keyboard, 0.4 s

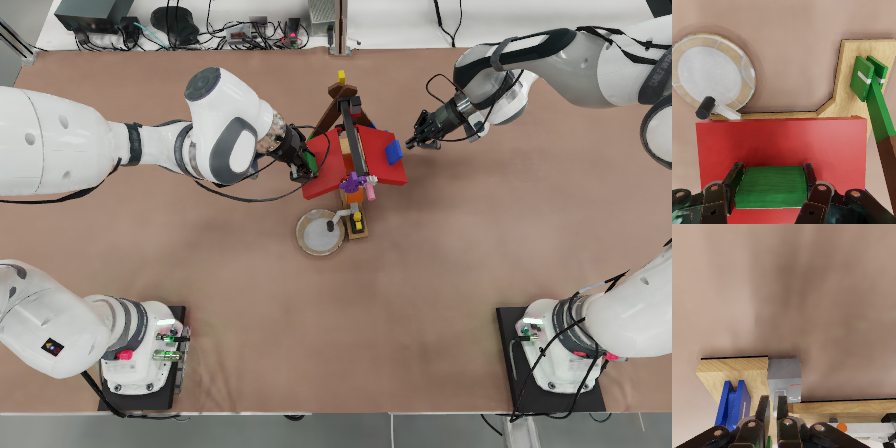R 212 844 571, -64 76 -11, 17 0 -99, 7. L -68 720 427, 41 90 11, -18 -3 98, 51. Camera 934, -1 94 35, 100 1 0

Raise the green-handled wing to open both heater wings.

L> d2 r23 k3 j15 x40
